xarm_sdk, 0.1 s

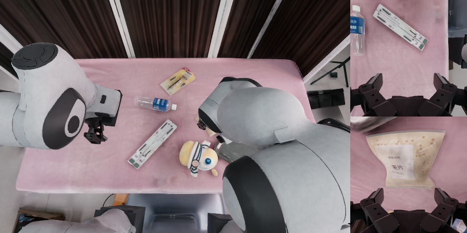R 502 -125 56, 52 20 -83, -58 80 -17, 85. L 330 238 314, 2 0 -100, -100 3 -2, 85. Camera 131 -4 873, 40 4 -92, 8 -100 -1
right.set_servo_cartesian([502.4, -124.9, 55.9, -168.6, 32.3, -138.0])
right.set_gripper_position(849)
left.set_servo_cartesian([329.6, 237.5, 314.3, -179.1, -0.2, -91.6])
left.set_gripper_position(850)

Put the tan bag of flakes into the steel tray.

right.set_servo_cartesian([506.2, -123.5, 44.5, -168.0, 32.3, -137.6])
